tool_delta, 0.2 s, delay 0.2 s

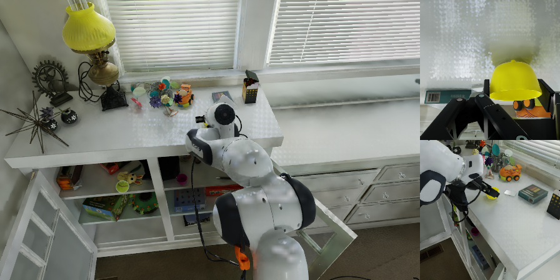R -2 766 900, -15 66 73, -98 0 -20, 58. Camera 793, 0 71 71, 100 -1 0

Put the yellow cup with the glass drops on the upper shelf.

R503500503500501500460
